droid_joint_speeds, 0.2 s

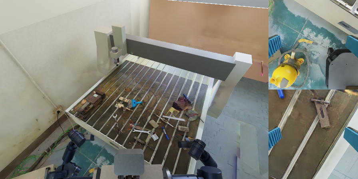R joints 120 -66 61 132 34 -127 -130, 310 -436 144, 29 -1 -96, -3 -100 0, 92. L joints -106 -77 117 -134 -16 128 -37, 384 418 133, 25 -1 -97, -1 -100 1, 92. Camera -72 -34 1257, 69 1 -72, -1 -100 -3

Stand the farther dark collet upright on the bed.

[0.00, 0.00, 0.00, 0.00, 0.00, 0.00, 0.00, 0.00, -0.02, 0.00, 0.00, 0.04, 0.00, -0.03, 0.01, 0.01]
